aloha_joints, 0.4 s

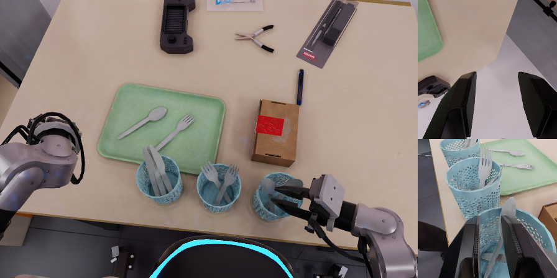R joints -4 -54 -18 -33 44 41 62, 215 -106 136, 26 89 -38, 94 -32 -10, 20. L joints -108 106 -80 -20 64 -65 -51, 287 325 206, 63 49 -60, -8 81 58, 39. Camera 96 15 669, 38 5 -92, 12 -99 0
[-1.893, 1.846, -1.404, -0.342, 1.112, -1.128, -0.888, 0.48, -0.072, -0.944, -0.312, -0.574, 0.765, 0.715, 1.086, 0.24]

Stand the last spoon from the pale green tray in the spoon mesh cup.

[-1.892, 1.846, -1.404, -0.344, 1.114, -1.130, -0.887, 0.49, -0.061, -0.975, -0.386, -0.570, 0.809, 0.746, 1.114, 0.25]
